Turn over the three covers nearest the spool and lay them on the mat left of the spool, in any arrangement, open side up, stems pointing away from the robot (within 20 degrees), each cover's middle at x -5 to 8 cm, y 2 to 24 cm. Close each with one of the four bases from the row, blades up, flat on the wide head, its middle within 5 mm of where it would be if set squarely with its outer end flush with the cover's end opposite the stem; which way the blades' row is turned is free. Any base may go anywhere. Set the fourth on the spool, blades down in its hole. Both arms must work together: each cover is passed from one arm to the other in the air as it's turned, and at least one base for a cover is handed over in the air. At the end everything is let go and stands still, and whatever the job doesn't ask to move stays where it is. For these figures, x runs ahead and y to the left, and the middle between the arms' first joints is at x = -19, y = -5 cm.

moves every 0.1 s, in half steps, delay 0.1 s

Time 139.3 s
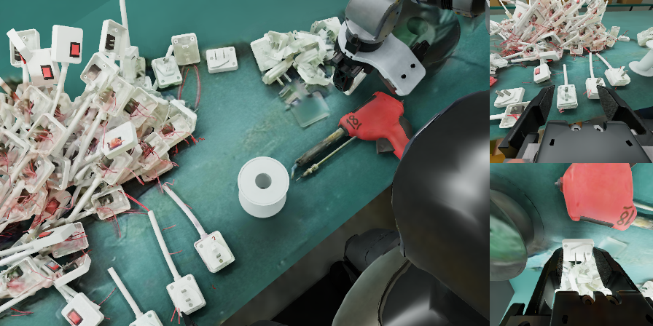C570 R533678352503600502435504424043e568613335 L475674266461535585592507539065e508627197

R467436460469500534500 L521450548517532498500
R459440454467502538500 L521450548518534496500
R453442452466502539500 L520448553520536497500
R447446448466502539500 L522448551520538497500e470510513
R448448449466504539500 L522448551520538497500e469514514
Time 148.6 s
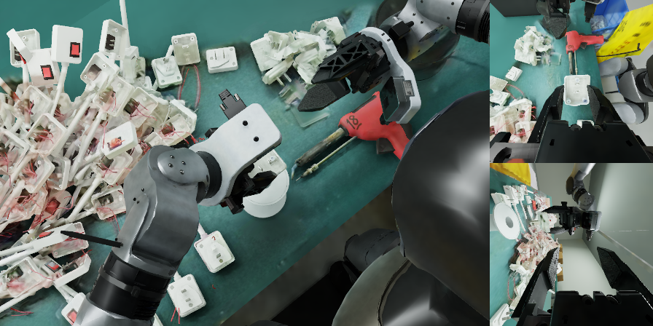C570 R515639328421487441514401503057e580626331 L508655304559573535547504412034e467624250

R507510500 L498516499487498520500
R507510500 L497516500488498519500
R506508499 L496514502491500518500
R506510499 L498512503491500518500
R506510499 L496510502492498517500
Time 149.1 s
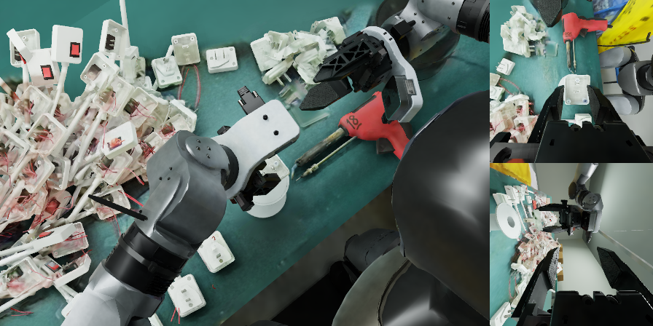C570 R516639329421487441514401503057e580626331 L509658303549583527546501411034e468622257

R506510499 L496510502490500520500
R504508501 L493512502489500522500
R502504501 L494512505489500524500
L489510504491496518500
Re500510497 L488510506492496517500
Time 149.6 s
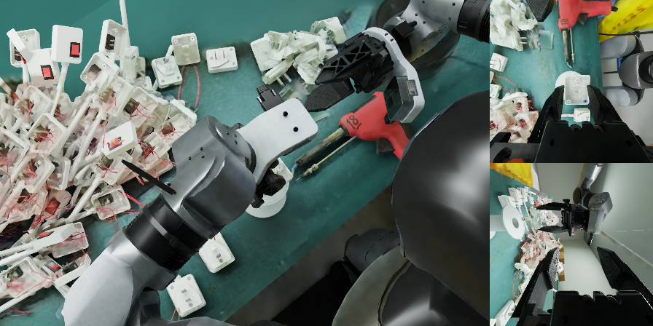C570 R516641329421488440512401503057e580626331 L510660303539590518544499410034e470619264

Re501510496 L488510506492496517500
L491508508495496514500
L490504507498496509500
L490500510504496505500
L492498511505498504500
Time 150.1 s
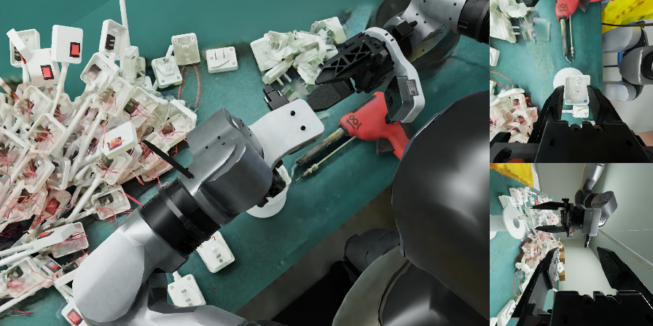C570 R516641329421489440512401503057e581627330 L509662302532594513544497410034e472618267

L492496511505498504500
L493498510
L494498508
L495498506
L498498503
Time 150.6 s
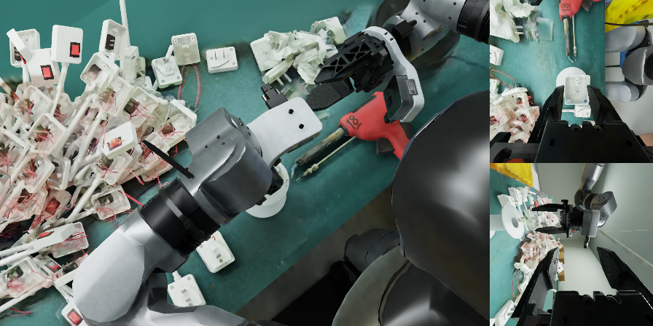C570 R516640329421489440512401503057e581627330 L508662303531594515545499411034e472618267

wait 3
L499502502
L498506503
L496510505503500500500
L498510503
L499512502
